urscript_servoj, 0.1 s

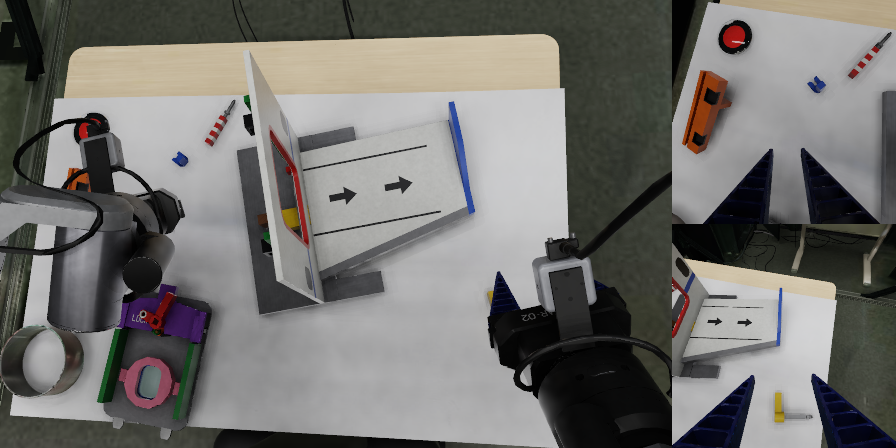R joints 49 -65 0 -138 -9 19 -50, 244 -319 201, 72 19 -66, 26 -97 0, 58. L joints -62 40 -93 -105 28 82 -23, 343 170 83, 43 26 -86, 28 -95 -14, 29. Camera 155 -203 856, 21 13 -97, 3 -99 -13
servoj([0.8545, -1.1288, 0.0035, -2.4053, -0.1635, 0.3403, -0.8810]) # right
rq_move(112) # right
servoj([-1.0783, 0.6985, -1.6211, -1.8318, 0.4915, 1.4393, -0.4036]) # left
rq_move(182) # left

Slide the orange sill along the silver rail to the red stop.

rq_move(111) # right
servoj([-1.0268, 0.6326, -1.5949, -1.7643, 0.4394, 1.5689, -0.5925]) # left
